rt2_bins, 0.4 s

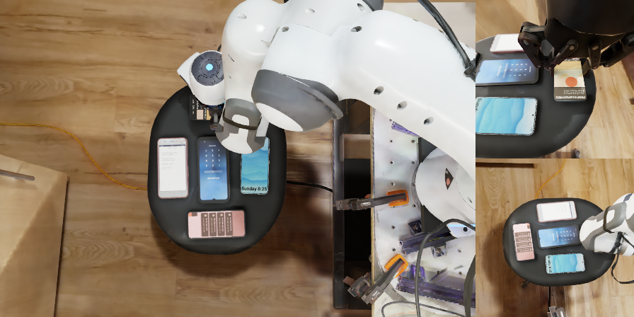R 439 -223 -441, 0 0 -100, 0 -100 0, 70. Camera 382 62 856, 0 -12 -99, -100 0 0

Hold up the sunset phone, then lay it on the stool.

0 129 128 216 128 128 128 169
